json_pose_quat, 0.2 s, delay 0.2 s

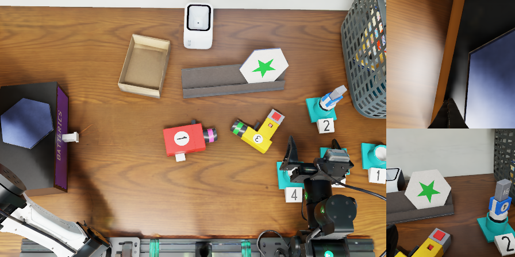R 243 -256 182, 100 -4 -8, -4 -100 -4, 98. L 286 520 115, 12 -6 -99, 29 -95 9, 0. Camera 26 34 900, 33 -2 -94, 0 -100 2
{"right": {"position": [0.243, -0.256, 0.182], "rotation": [0.002, -0.734, 0.030, -0.678], "gripper": 0.098}, "left": {"position": [0.286, 0.520, 0.115], "rotation": [0.038, 0.987, 0.147, 0.058], "gripper": 0.000}}

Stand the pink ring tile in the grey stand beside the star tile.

{"left": {"position": [0.294, 0.505, 0.115], "rotation": [0.038, 0.987, 0.148, 0.058]}}
